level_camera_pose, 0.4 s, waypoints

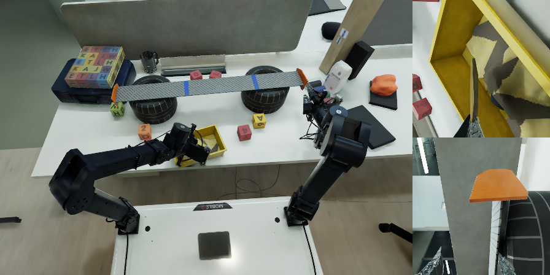R 392 681 649, -19 0 98, -1 100 -1, 40. L -65 766 475, 39 71 58, -39 70 -59, 0. Camera 858, -2 84 55, 100 3 0
R598670412481500598499600499040 L484691369539571558461570441000

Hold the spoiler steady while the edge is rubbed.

L484692369539571558461570441040
